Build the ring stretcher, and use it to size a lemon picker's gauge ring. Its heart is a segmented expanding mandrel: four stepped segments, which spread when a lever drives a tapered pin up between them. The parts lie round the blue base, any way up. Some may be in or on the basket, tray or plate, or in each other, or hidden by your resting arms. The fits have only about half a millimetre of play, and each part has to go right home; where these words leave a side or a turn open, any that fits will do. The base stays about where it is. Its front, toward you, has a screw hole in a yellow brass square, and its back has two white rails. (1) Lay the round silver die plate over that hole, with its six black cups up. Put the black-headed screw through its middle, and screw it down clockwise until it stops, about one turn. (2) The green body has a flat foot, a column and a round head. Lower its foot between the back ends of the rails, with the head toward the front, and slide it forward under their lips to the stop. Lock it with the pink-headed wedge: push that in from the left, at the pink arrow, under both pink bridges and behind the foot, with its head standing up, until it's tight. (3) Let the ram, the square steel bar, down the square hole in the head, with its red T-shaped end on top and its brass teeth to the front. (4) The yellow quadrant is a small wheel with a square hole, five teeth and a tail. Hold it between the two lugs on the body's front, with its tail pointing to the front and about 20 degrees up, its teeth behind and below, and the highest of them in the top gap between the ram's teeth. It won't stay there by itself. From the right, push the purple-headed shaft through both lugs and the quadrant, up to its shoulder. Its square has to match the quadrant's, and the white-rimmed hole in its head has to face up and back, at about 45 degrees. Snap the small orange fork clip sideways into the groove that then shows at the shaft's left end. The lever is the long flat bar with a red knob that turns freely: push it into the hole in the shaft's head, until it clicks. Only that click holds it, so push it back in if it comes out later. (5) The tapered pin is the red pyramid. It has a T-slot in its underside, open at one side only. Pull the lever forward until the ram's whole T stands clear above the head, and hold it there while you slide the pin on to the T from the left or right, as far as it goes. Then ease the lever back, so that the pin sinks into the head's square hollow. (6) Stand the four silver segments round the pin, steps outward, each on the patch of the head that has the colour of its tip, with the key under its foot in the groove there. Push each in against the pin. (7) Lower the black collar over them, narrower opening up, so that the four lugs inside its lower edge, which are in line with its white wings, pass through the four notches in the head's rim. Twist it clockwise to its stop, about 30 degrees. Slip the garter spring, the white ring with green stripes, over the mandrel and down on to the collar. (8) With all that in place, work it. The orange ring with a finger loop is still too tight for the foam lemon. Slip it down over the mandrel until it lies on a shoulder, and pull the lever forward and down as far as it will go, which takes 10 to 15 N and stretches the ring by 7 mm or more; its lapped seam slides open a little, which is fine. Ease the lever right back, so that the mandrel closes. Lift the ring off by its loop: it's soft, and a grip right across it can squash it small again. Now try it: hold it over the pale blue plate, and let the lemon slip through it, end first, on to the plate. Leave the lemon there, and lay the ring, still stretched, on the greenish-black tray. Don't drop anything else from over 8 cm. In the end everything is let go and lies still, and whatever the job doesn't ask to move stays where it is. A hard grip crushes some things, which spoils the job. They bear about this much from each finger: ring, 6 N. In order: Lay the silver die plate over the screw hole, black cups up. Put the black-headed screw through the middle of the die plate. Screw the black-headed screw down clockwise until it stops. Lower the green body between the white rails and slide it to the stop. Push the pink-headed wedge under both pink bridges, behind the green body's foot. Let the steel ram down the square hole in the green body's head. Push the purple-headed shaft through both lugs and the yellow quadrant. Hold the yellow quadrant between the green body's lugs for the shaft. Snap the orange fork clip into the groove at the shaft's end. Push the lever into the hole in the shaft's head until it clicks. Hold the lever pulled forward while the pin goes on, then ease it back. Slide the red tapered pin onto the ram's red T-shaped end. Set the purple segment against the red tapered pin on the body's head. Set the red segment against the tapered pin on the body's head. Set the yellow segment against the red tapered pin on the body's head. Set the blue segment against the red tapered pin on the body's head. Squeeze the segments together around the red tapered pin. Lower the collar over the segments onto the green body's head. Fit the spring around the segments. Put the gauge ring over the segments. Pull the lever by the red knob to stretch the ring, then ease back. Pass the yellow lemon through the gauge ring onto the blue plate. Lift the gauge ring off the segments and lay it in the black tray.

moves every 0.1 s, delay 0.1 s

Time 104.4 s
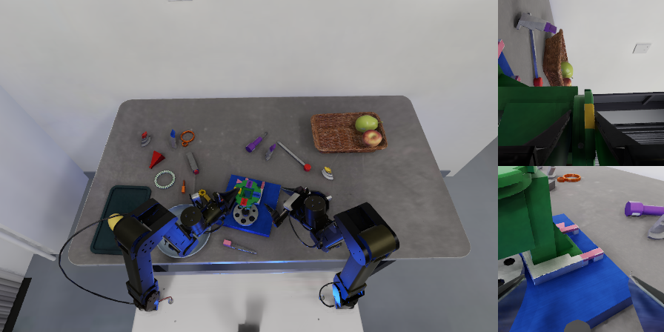C558 R515732365433533567571500571084 L485714363571500571500400501016

L503502492498503500490
L501502495499502500490
L500502497499501500490
L500502496499501500524
L500502496499501500524
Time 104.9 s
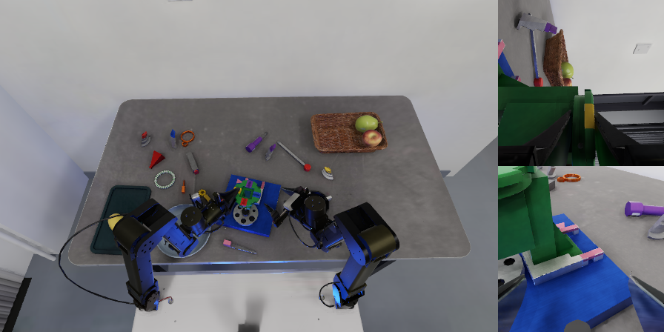C558 R515732365433533567571500571084 L485714363571500571499400501018

L500503497499501501519
L499510500497500503500
L499511500497499503500
L499512500496499503500
L499512500496499503500
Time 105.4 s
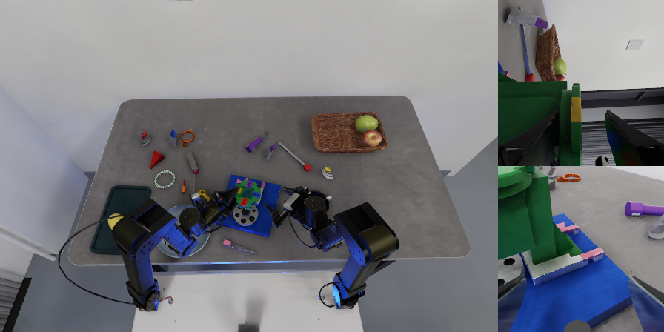C558 R515732365433533567571500571084 L486712362572497569497400499038

L498512500496499503500
L498512501496499504500
L498512501497499503500
L499512500497499503500
L499512500497499503500
L499512501496499504500
L499512501496499504500
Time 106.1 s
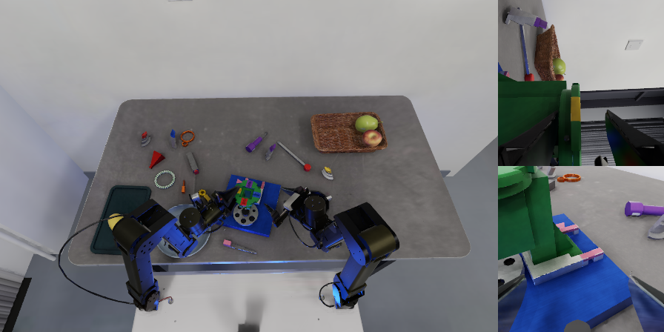C558 R515732365433533567571500571084 L486712362572496569497400499038

L499512501496499504500
L499512501497499503500
L499512501497499503500
L499512500497499503500
L499511500497499503500
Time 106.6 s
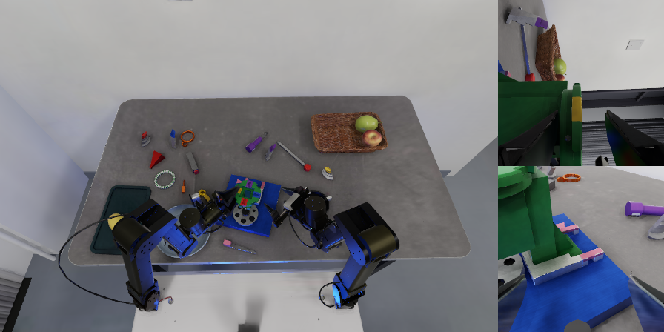C558 R515732365433533567571500571084 L486712362572497569497400499038

L499512501496499504500
L498512501496499504500
L498513501496499504500
L499512500497499503500
L499512500497499503500
